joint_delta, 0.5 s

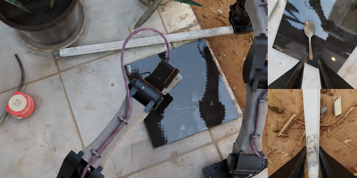R joints -24 143 119 -65 10 78, 432 -530 8, -5 -16 -99, -98 21 1, 29. L joints -58 143 133 -65 1 4, 289 -156 77, 12 -24 -96, -89 -46 0, 34. Camera 94 -8 1103, 23 -9 -97, -35 -94 0

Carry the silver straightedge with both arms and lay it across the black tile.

R500501503498500500471 L500463491502501499501
